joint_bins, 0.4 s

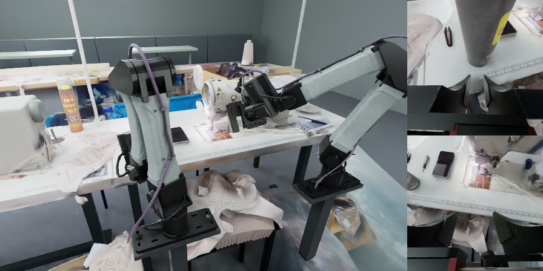R joints 48 68 34 -2 34 21, 275 -69 125, 87 12 -49, 15 -99 2, 86. L joints 20 98 7 70 36 12, 312 265 27, 91 -29 -30, -30 -95 2, 30. Camera -394 322 480, 83 -31 -46, -35 -94 0

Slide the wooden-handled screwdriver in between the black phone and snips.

128 128 128 128 128 128 255 128 129 128 128 128 128 89
